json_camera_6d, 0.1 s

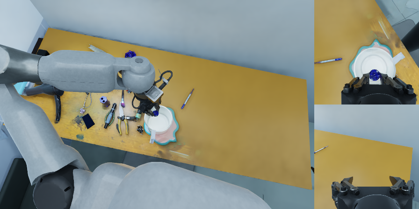R 608 224 690, -18 -55 82, 98 -18 10, 89. L -7 35 789, 20 43 88, -65 73 -20, 26. Camera 946, 0 -32 -95
{"right": {"position": [0.608, 0.224, 0.690], "rotation": [-0.095, -0.818, -0.568, 0.979, -0.181, 0.098], "gripper": 0.089}, "left": {"position": [-0.007, 0.035, 0.789], "rotation": [0.731, 0.536, -0.422, -0.653, 0.730, -0.205], "gripper": 0.026}}

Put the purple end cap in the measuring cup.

{"right": {"position": [0.608, 0.224, 0.690], "rotation": [-0.095, -0.818, -0.568, 0.979, -0.181, 0.098], "gripper": 0.089}, "left": {"position": [0.020, 0.054, 0.791], "rotation": [0.705, 0.550, -0.448, -0.674, 0.715, -0.184], "gripper": 0.012}}
